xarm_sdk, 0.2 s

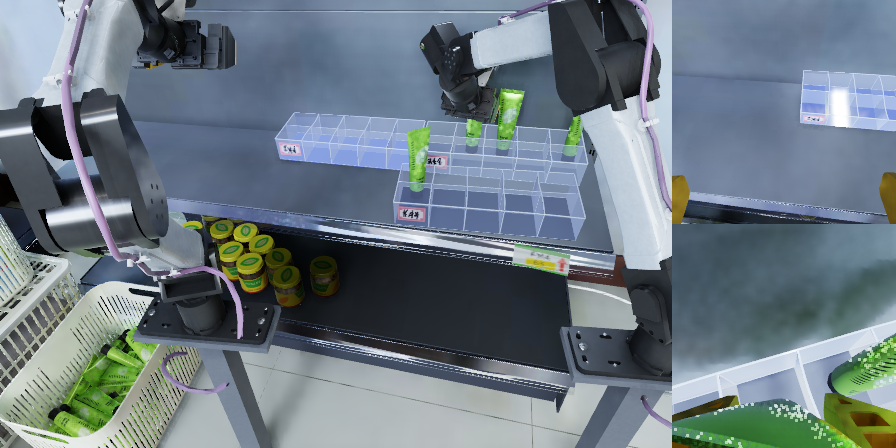R 512 -109 548, 67 -30 -68, -40 -92 2, 38. L 278 356 763, 84 0 -54, 0 -100 -1, 93. Camera -416 1 1016, 75 17 -64, 16 -98 -8
right.set_servo_cartesian([512.4, -109.4, 547.9, 178.4, -47.1, -22.2])
right.set_gripper_position(346)
left.set_servo_cartesian([277.8, 356.0, 763.2, -178.7, -57.3, -1.3])
left.set_gripper_position(850)

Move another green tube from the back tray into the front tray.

right.set_servo_cartesian([516.5, -107.5, 595.7, 178.0, -47.3, -22.0])
right.set_gripper_position(0)
left.set_servo_cartesian([277.8, 356.0, 763.3, -178.7, -57.3, -1.3])
